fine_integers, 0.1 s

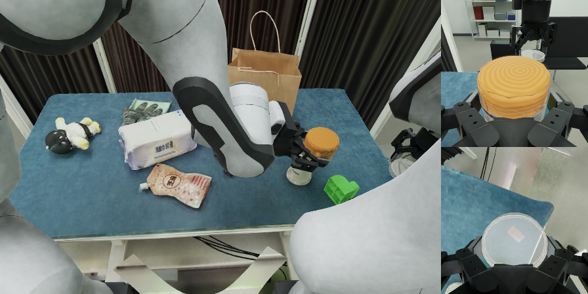R 300 -531 114, -1 1 -100, -93 -37 1, 81. L 332 -288 167, 10 -93 -35, -99 -11 0, 82. Camera -132 -22 692, 67 -3 -75, -2 -100 2
29978,-53118,11382,25960,-17689,-144,8117,33241,-28813,16696,15569,-13985,10849,8174

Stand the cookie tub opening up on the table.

30168,-53250,7822,25985,-17651,-65,7000,33246,-28816,16713,15557,-13981,10865,7000
